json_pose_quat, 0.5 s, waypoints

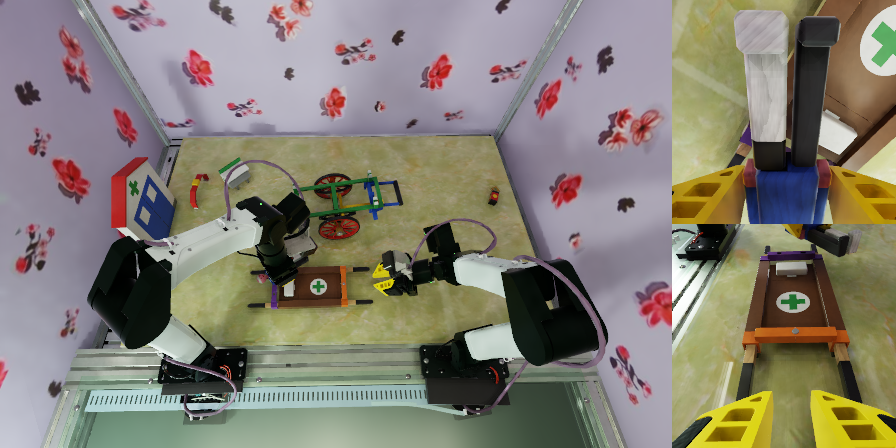R 184 -113 67, -2 90 -43, 100 3 0, 22. L 211 132 83, -2 1 -100, -84 -54 1, 44. Camera -106 -5 847, 50 -1 -86, -1 -100 0
{"right": {"position": [0.184, -0.113, 0.067], "rotation": [0.382, -0.589, -0.607, -0.373], "gripper": 0.022}, "left": {"position": [0.211, 0.132, 0.083], "rotation": [0.000, 0.879, -0.477, -0.009], "gripper": 0.044}}

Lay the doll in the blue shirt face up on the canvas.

{"right": {"rotation": [0.383, -0.588, -0.607, -0.374]}, "left": {"position": [0.194, 0.071, 0.086], "rotation": [0.001, 0.726, -0.688, -0.001], "gripper": 0.000}}
